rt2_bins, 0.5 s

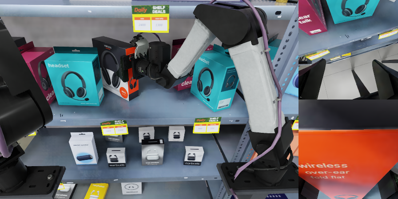R 432 66 125, 70 71 -5, 71 -70 0, 87. L 170 341 201, 82 -26 -51, -30 -95 0, 86. Camera -256 -4 424, 84 -3 -55, -3 -100 1

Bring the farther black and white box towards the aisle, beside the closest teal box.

0 133 135 128 128 129 129 123 128 128 128 128 128 128 0
